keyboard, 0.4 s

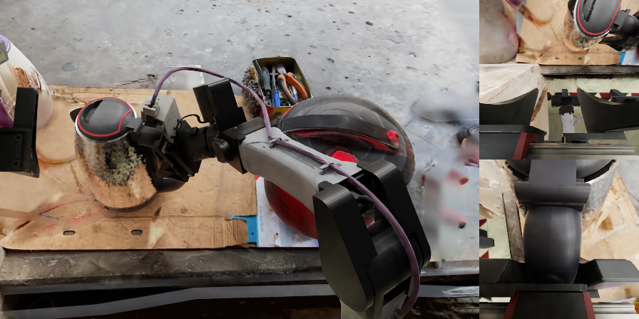R -113 589 398, -84 52 15, 19 3 98, 37. L -288 400 258, -4 89 45, 100 2 5, 87. Camera 710, 6 81 58, 100 -7 0

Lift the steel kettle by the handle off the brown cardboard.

R> d1 r23 s4 k1 j3 x37
